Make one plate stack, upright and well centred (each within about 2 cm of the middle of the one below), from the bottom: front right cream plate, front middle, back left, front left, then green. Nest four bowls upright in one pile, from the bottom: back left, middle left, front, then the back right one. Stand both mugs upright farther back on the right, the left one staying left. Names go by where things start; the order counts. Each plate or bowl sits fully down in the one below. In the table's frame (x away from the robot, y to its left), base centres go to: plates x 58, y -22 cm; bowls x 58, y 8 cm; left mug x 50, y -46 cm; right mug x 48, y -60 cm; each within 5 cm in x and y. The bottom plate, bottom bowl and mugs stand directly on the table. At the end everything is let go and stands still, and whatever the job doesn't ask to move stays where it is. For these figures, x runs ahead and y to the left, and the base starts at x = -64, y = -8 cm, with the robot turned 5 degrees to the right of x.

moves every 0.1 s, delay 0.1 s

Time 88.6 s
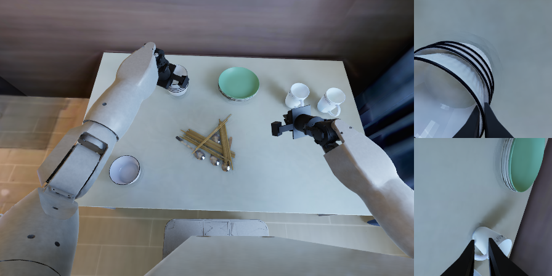C567 R578668342482576562481436574014e636627211 L465688393511597521460524412005e431620277 E500567

L500504499
L500502499
hold
hold
hold
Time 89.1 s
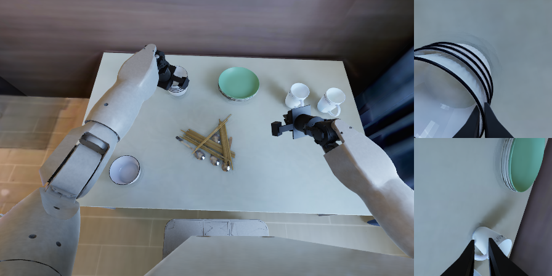C567 R578668342482576562481436574014e636627211 L465689393510597521459523412005e432620277 E500567

hold
hold
L501499500500500500514
L501499500500500500511
L500499499500500500509
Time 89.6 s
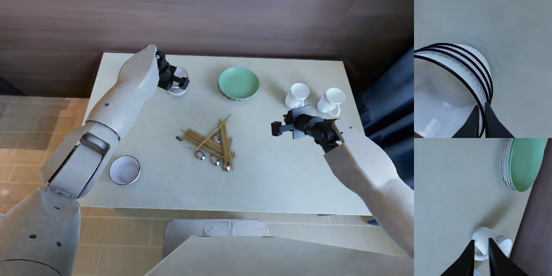C567 R578668342482576562481436574014e636627211 L465689393510597521459524412015e432621277 E500567

hold
hold
hold
L498496499
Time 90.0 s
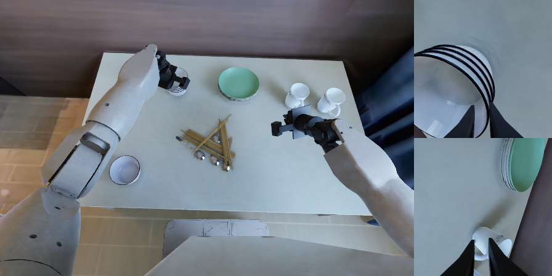C567 R578668342482576562481436574014e636627211 L465688393511597522459524412015e432621277 E500567

L498492498
L496479494
L492468489
L477464476
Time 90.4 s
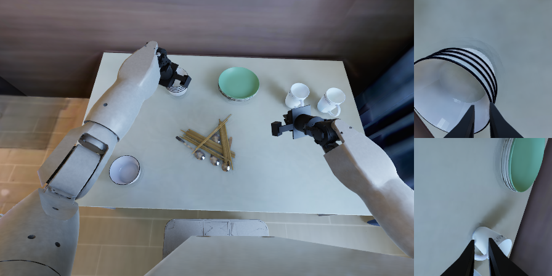C567 R578668342482576562481436574014e636627211 L467681391511597522458525413015e427621274 E500567

L467466466
L457476453
L452484446
L454490446
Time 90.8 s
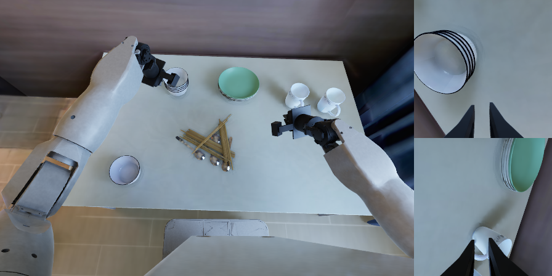C567 R578668342482576562481436574014e636627211 L454668377512596523459526413015e412620263 E500567

L458492450
L470494465
L480496477
L490499488
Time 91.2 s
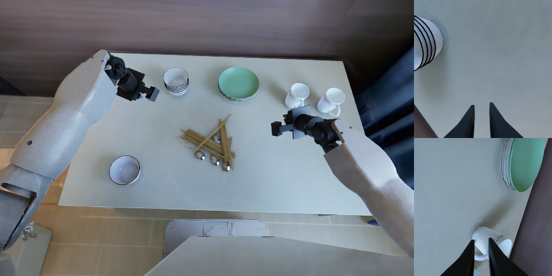C567 R578668342482576562481436574014e636627211 L440666363510597522459524412015e398618250 E500567

L500498495
L501499498
hold
hold
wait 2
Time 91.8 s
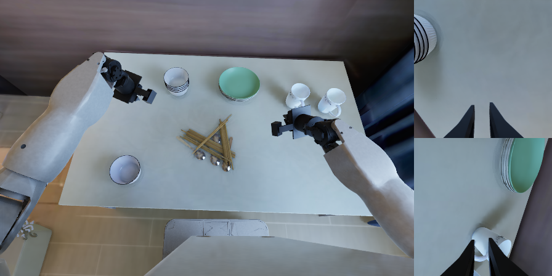C566 R576665343482576562481436574014e634625212 L438663363510597522459524412015e395615249 E500567

hold
hold
hold
hold
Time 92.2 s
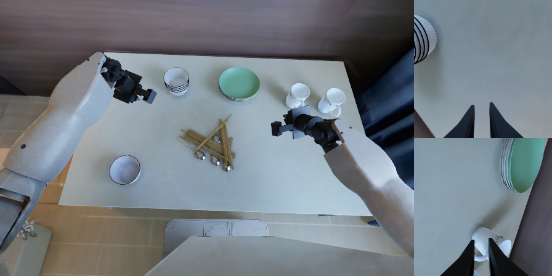C566 R576665343482576562481436574014e634625212 L438663363510597522459525412015e395615249 E500567

hold
hold
hold
hold
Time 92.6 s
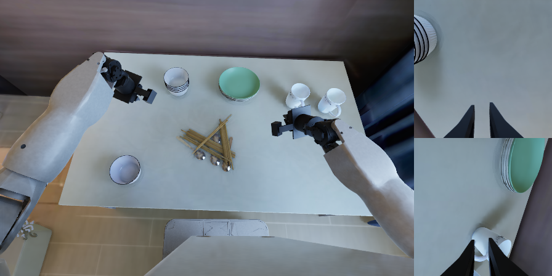C566 R576665343482576562481436574014e634625212 L438663363510597522459525412015e395615249 E500567

hold
hold
hold
hold
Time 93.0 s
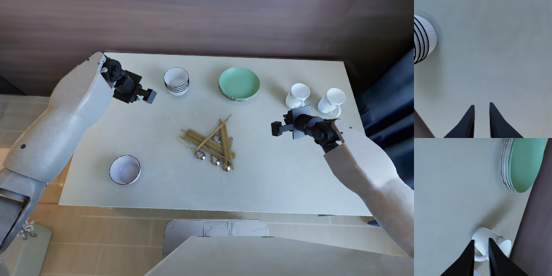C566 R576665343482576562481436574014e634625212 L438663363510597522459525412015e395615249 E500567

done
